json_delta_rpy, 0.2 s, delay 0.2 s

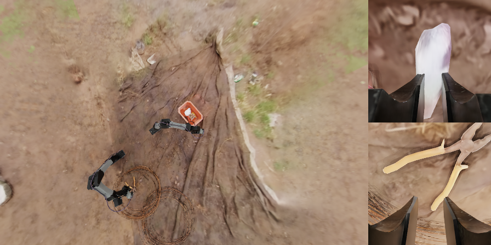R 391 -366 129, 25 22 -94, 64 -77 -1, 27. L 358 670 182, 45 35 -82, 69 -72 6, 16. Camera 384 466 1497, -16 12 -98, 61 79 0

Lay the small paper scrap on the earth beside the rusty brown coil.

{"right": {"position": {"x": -0.4, "y": 17.4, "z": 3.3}, "rotation": {"roll": 4.2, "pitch": 1.2, "yaw": -4.1}, "grip": 0.32}, "left": {"position": {"x": 30.5, "y": -50.1, "z": -7.1}, "rotation": {"roll": 3.1, "pitch": -1.5, "yaw": -10.0}, "grip": 0.00}}
